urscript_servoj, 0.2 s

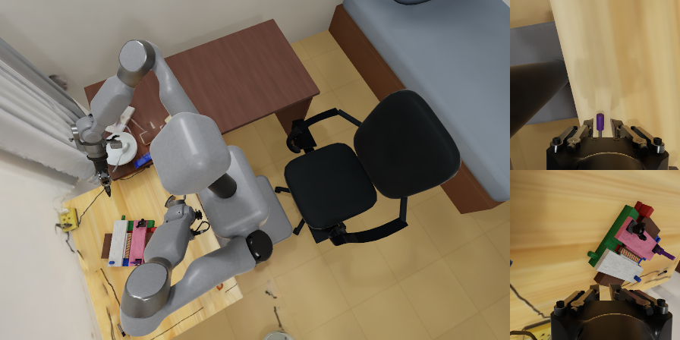R joints -80 -29 26 103 -54 34 26, 467 -269 131, 34 61 -72, -26 79 55, 14. L joints 109 89 -84 -133 61 -31 8, 181 -39 10, -1 -12 -99, 99 -16 1, 24. Camera -7 210 1188, -13 -28 -95, -90 43 0
servoj([-1.3985, -0.5132, 0.4586, 1.7950, -0.9339, 0.5948, 0.4562]) # right
rq_move(213) # right
servoj([1.8988, 1.5516, -1.4583, -2.3193, 1.0623, -0.5489, 0.1360]) # left
rq_move(184) # left

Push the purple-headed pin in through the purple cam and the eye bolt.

rq_move(216) # right
servoj([1.9712, 1.5540, -1.4557, -2.3075, 1.0729, -0.5588, 0.1823]) # left
rq_move(179) # left
